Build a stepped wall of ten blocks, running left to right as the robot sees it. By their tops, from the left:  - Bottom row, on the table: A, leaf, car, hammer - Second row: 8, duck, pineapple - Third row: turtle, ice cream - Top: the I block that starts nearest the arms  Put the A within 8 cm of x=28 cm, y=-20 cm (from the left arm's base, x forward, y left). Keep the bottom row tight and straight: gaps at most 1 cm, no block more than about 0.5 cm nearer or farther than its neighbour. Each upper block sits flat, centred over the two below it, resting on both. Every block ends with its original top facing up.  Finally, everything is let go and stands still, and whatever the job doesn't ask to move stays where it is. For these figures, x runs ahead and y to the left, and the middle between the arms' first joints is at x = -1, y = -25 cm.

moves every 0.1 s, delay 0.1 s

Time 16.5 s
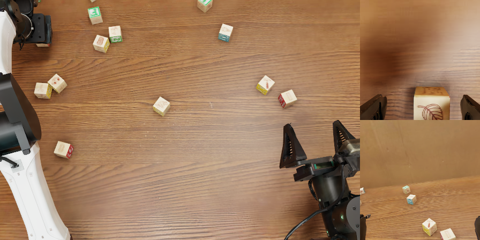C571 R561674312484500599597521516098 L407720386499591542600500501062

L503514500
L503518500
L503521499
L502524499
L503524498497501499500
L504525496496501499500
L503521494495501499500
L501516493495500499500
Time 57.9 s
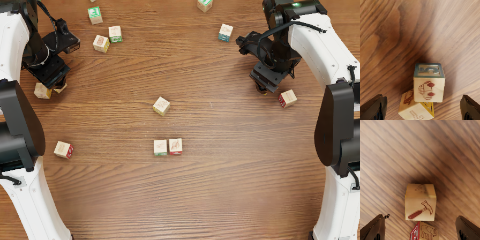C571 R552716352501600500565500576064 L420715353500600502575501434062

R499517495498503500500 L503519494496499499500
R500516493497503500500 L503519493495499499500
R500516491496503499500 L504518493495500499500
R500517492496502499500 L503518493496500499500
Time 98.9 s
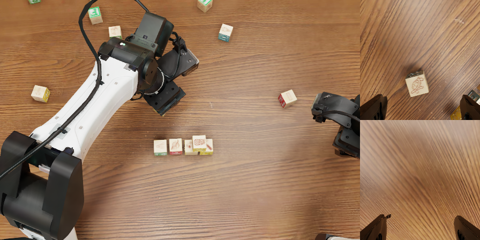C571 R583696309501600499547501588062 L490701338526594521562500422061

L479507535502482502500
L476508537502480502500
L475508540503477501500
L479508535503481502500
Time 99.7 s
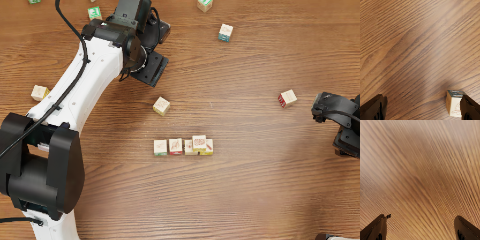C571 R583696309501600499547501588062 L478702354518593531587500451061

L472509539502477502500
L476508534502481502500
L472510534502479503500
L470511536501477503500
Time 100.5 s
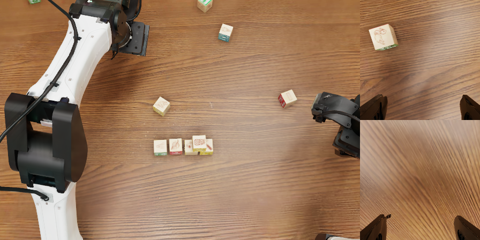C571 R583696309501600499547501588062 L467703371507592539599499486061

L474518525500482503500
L477519522500484503500
L479519522500486503500
L479519519499488504500
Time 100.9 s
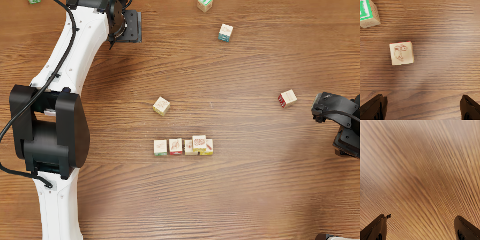C571 R583696309501600499547501588062 L463705378502591541600497501061

L481518517499489504500
L483518515500492504500
L485519512500494504500
L486520511499495504500
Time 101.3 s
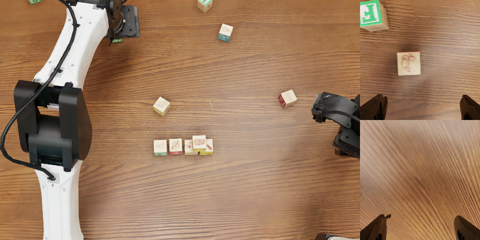C571 R583696309501600499547501588062 L461707381499592540600497509061

L486520513500496504500
L487520513500496504500
L487517511500496504500
L488513511501497504500
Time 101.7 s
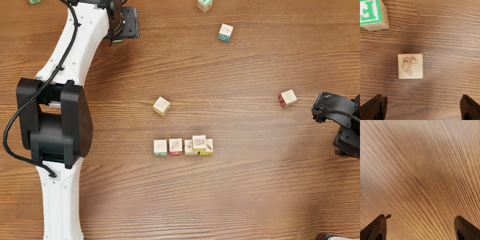C571 R583696309501600499547501588062 L460710381499592539599497510061

L488511510501497504500
L488511510501497504500
L488511510501497504500
L488511510501497504500
L488511510501497504500
L489511506500498504500
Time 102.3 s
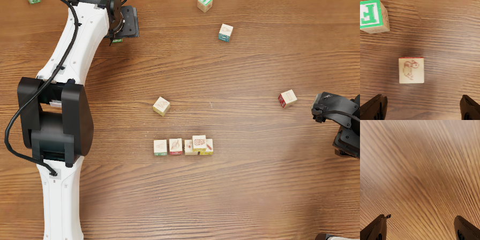C571 R583696309501600499547501588062 L459710383497592540599498511061

L493507504500499503500
L497502503
L500499503
L500499502
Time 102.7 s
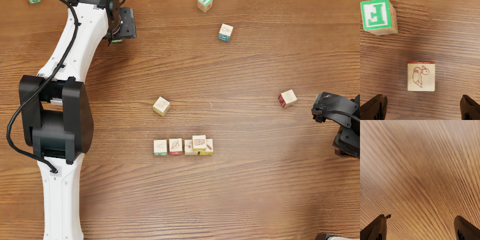C571 R583696309501600499547501588062 L457713384494592539599500513061

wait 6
L500508504
L498515508
L498516505
L497518503
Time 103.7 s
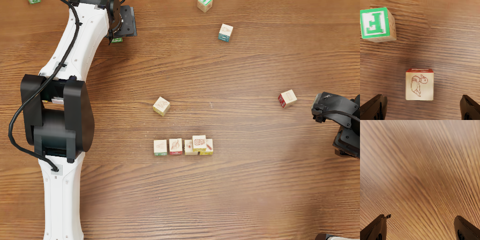C571 R583696309501600499547501588062 L457715386494591541599500513061

L497514504
L498513505
L498512504
L498511503
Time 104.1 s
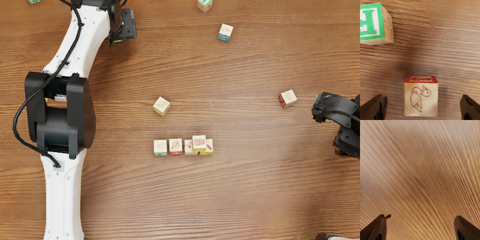C571 R583696309501600499547501588062 L457719387494591540599501514061

L499509503
L499509503
L499509503
L499508502
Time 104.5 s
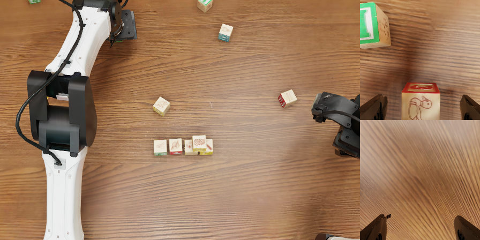C571 R583696309501600499547501588062 L456722388494591540599501514061

L498506501
L499503501
L499502500
L500502500
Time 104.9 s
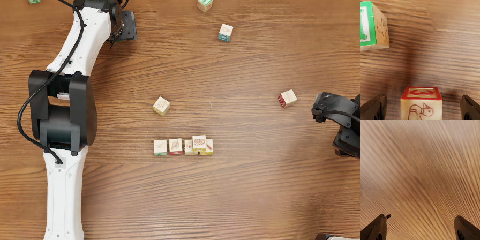C571 R583696309501600499547501588062 L456723389494591540599501514061

L499503499
L499502499
L499503499
L499503499
L500503499
L500503499
L499503499
L499503499
L500503499
L500503499
L500503499
L499503499
L499503499
L499503499
L500503499
L500502499
L500502499
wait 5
L501500500
L501500500500500500460
L501499500500500500460
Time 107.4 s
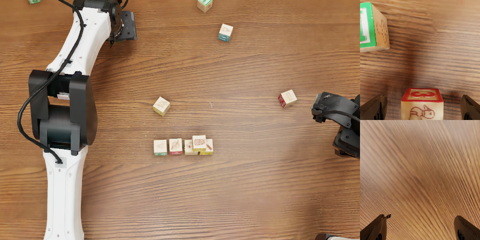C571 R583696309501600499547501588062 L456724389494591540599501513051

L501499500500500500478
L501499500500500500489
L501499500500500500489
L501499500500500500489
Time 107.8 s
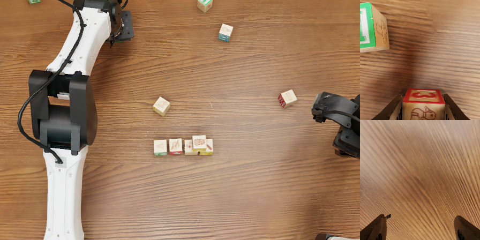C571 R583696309501600499547501588062 L456724389494591540599501513030

L501489498
L501479495
L505465487500506500490
L510451481502512500490
L516446472503519499490
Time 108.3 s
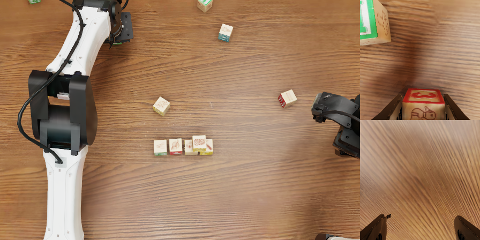C571 R583696309501600499547501588062 L456723387493593537599503511030

L521448464503523498490
L519463472503519498490
L523477469502521498490
L528486463500523498490
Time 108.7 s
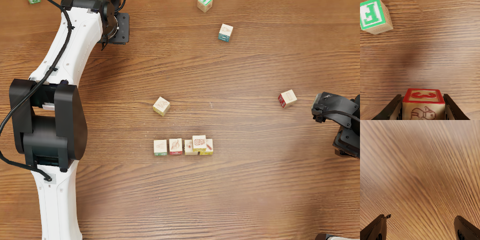C571 R583696309501600499547501588062 L457711379499592540600503495030

L525488466499520498490
L527482467502521497490
L528480464503523497490
L523481468502519497490
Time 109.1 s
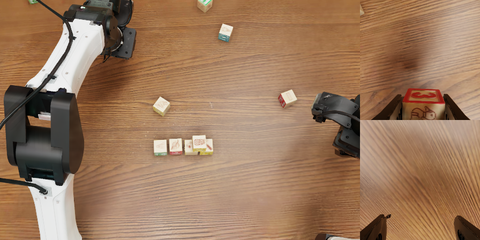C571 R583696309501600499547501588062 L462711370507593537597503476029

L526481467502521497490
L528484462502524497490
L524486466501520497490
L526485465502521496490
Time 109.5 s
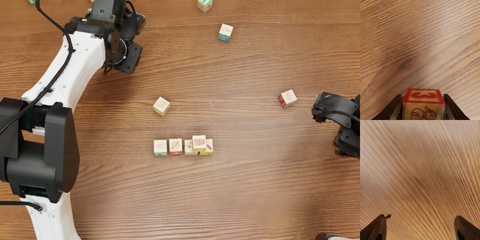C571 R583696309501600499547501588062 L467709361514593535591502458029

L527485461502523496490
L523487465501519497490
L526485464502521497490
L526487458501523497490
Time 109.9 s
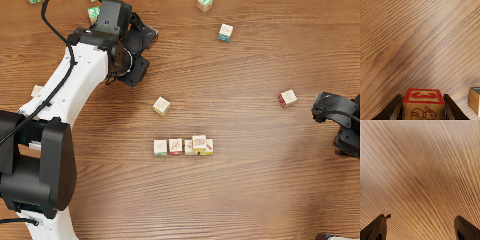C571 R583696309501600499547501588062 L473707353521592532581501442029

L522489463501519497490
L524488462501521496490
L524489456500523496490
L521490462500520497490
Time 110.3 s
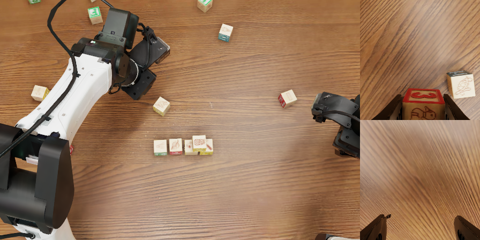C571 R583696309501600499547501588062 L478706345527592528569502428029

L523489459500521496490
L523490455499523497490
L519492459499519497490
L522491458500521496490
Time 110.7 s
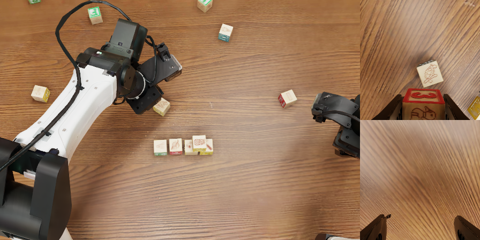C571 R583696309501600499547501588062 L483704336532592522554501416029

L522491454499523496490
L519492459499519497490
L520492458499520496490
L521493454499522496490
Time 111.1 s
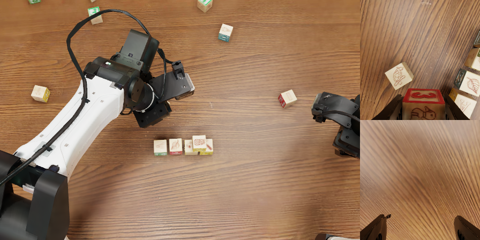C571 R583696309501600499547501588062 L489703328536592515537501407029

L517495458498519497490
L520500459499520496490
L520506460498520497490
L519507462498518497490
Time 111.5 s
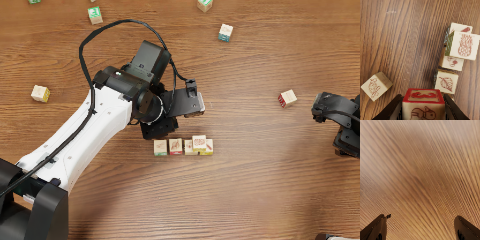C571 R583696309501600499547501588062 L494703319538592508519501402029

L515510474499513496490
L511514483499508496490
L508517486498506497490
L507519484496505498490
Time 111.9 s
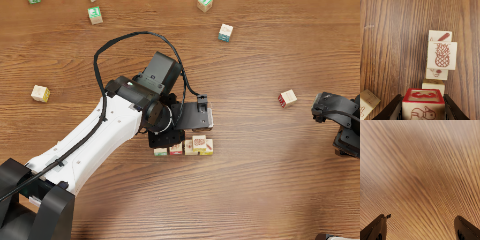C571 R583696309501600499547501588062 L498706316540592506508503400029

L506520483495505498490
L504515482495504498490
L504513483495503498490
L505512484495503498490
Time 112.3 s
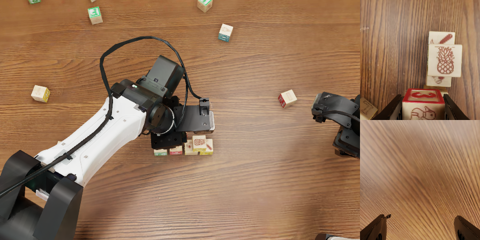C571 R583696309501600499547501588062 L499710316540592505506503400029

L505514484495503498490
L505515484495503498490
L504514484495503498490
L504511483495503499490
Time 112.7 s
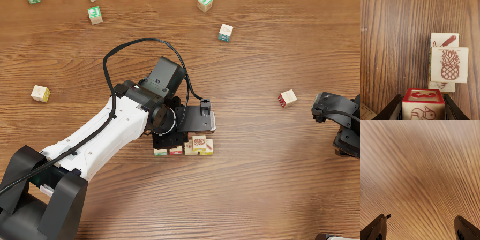C571 R583696309501600499547501588062 L500712317540591505505503400029

L503508482495502499490
L503506483496502498490
L502506484496502498490
L502506484496502498490
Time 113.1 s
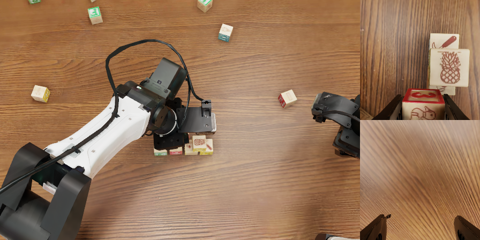C571 R583696309501600499547501588062 L501713317540592504505503400029

L502506484496502498490
L502506483495502498490
L502506483495502499490
L502505483495502499490
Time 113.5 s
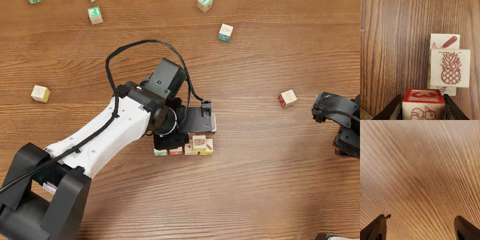C571 R583696309501600499547501588062 L501713317540591504505503400029

L502505483495502499490
L502505484496502498490
L502505484495502498490
L501505483495502499490
L502505483495502498490
L502505484495502498490
L502505484495502499490
L501505484495502499490
L501505484496502498490
L502504484496502498490
L501505484496502498490
L501505484496502498490
L501505484496502498490
L502504484496502498490
L502504484496502498490
L502501487497502498490
L503500489497501498490
L502501489497501499490
